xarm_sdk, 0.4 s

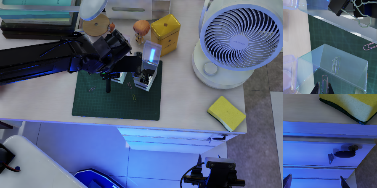R 367 -227 -13, 74 45 -50, 51 -86 -2, 53. L 436 175 65, 40 13 -91, -79 -45 -42, 9. Camera 219 -117 735, 26 23 -94, 57 -82 -5
right.set_servo_cartesian([366.8, -226.7, -12.9, -178.2, -60.3, 29.2])
right.set_gripper_position(511)
left.set_servo_cartesian([435.9, 174.7, 65.4, -155.2, -4.6, -62.5])
left.set_gripper_position(88)

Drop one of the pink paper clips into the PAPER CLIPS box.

right.set_servo_cartesian([367.0, -226.7, -12.7, -178.2, -60.3, 29.2])
right.set_gripper_position(514)
left.set_servo_cartesian([416.5, 177.7, 99.2, -157.3, -7.9, -53.5])
left.set_gripper_position(209)
